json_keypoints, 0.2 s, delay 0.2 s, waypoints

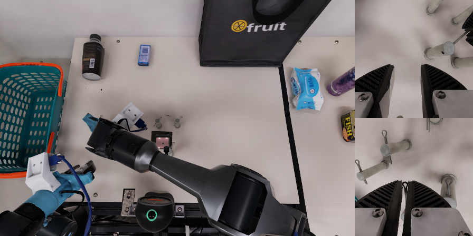R 234 178 71, 21 27 -94, -58 -74 -34, 7. L 144 257 61, 54 -10 -84, 25 -93 27, 32. Camera 107 -24 691, 29 1 -96, 1 -100 -1
{"right": {"points": [208.4, 145.4, 183.4, 241.4, 187.8, 75.3, 226.1, 168.1, 66.2]}, "left": {"points": [80.2, 268.2, 161.9, 151.0, 232.3, 68.3, 137.9, 280.9, 54.3]}}

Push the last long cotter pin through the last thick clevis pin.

{"right": {"points": [202.8, 148.6, 183.3, 234.2, 189.9, 74.5, 221.3, 173.1, 66.7]}, "left": {"points": [80.3, 268.6, 161.9, 151.4, 231.8, 68.7, 138.1, 281.1, 54.2]}}
